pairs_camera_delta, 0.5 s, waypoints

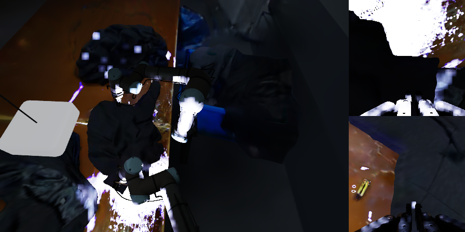R -391 -82 1249, -18 51 84, 20 85 -48, 9. L -317 364 989, -47 49 73, -36 65 -67, 9. Camera 1261, 0 -53 -85

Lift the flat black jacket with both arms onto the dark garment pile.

R: position x=+97 y=-116 z=-110 rotation rx=+2.0 ry=+2.2 rz=+12.4 grip=-8 | L: position x=+4 y=-100 z=-71 rotation rx=+1.5 ry=-1.1 rz=+14.3 grip=-9
